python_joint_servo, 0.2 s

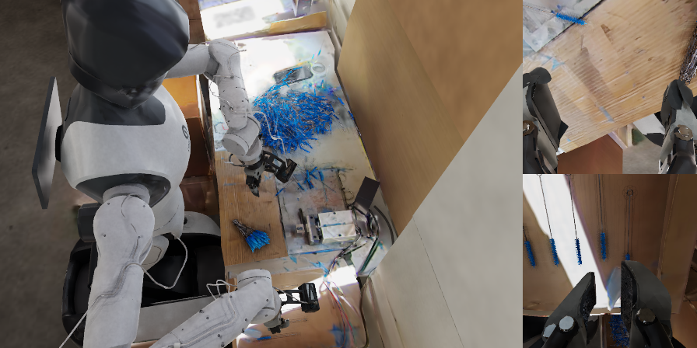R joints -7 4 -7 -124 -2 32 55, 314 -386 116, 26 0 -97, 0 -100 0, 19. L joints 18 -64 -7 -116 34 51 -87, 328 31 143, 23 -7 -97, -55 -83 -7, 81. Camera 239 -619 1202, 7 54 -84, 99 -13 0
right.servo_j([-0.115, 0.074, -0.117, -2.171, -0.038, 0.552, 0.955])
right.gripper.move(0.019)
left.servo_j([0.307, -1.110, -0.116, -2.021, 0.595, 0.898, -1.522])
left.gripper.move(0.081)

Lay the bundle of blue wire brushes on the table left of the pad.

right.servo_j([-0.113, 0.078, -0.115, -2.172, -0.036, 0.546, 0.955])
right.gripper.move(0.020)
left.servo_j([0.254, -1.340, -0.033, -1.833, 0.483, 0.910, -1.531])
left.gripper.move(0.080)
